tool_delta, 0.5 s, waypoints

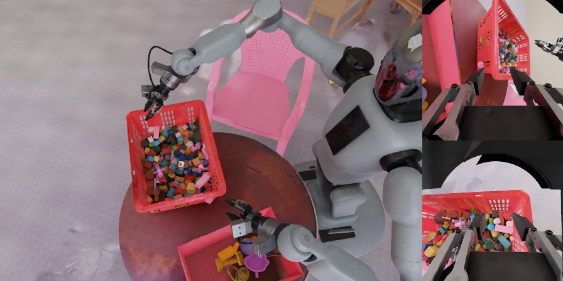R -274 1003 731, -59 76 -27, -25 15 96, 53. L 59 992 323, -61 58 54, -16 -76 64, 52. Camera 1229, 0 86 52, 100 0 0

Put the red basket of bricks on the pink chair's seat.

R516584525498502503501 L484506563501479503501
